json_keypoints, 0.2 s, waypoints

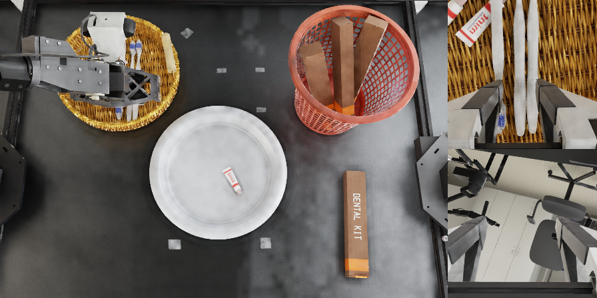R 202 -259 370, -61 45 -65, -28 -89 -35, 57. L 187 184 36, 32 0 -95, 0 -100 0, 27. Camera -155 2 803, 28 -1 -96, 0 -100 1
{"right": {"points": [275.1, -312.6, 448.2, 212.7, -224.5, 383.1, 190.9, -293.4, 356.4]}, "left": {"points": [148.0, 183.7, 149.8, 186.6, 160.3, 36.1, 186.5, 207.6, 36.2]}}

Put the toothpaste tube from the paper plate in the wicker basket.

{"right": {"points": [220.0, -315.5, 475.0, 165.2, -225.4, 405.9, 162.8, -291.5, 365.2]}, "left": {"points": [144.1, 177.8, 182.4, 182.4, 153.8, 68.6, 182.4, 202.2, 68.7]}}
